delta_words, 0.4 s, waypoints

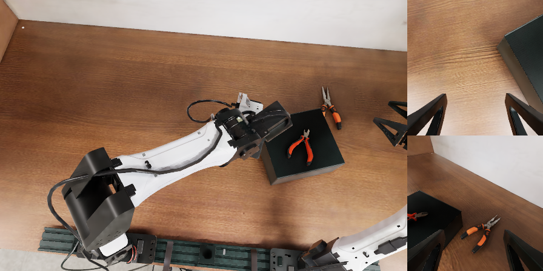R 481 620 329, -65 31 70, 73 -3 69, 66. L 97 654 274, 8 89 44, 96 4 -26, 69. Camera 803, 1 92 39, 100 -1 0

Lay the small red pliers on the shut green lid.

R down 1 tipaway 0 open 1 L left 2 up 19 away 3 tipaway 2 tipright 2 open 1
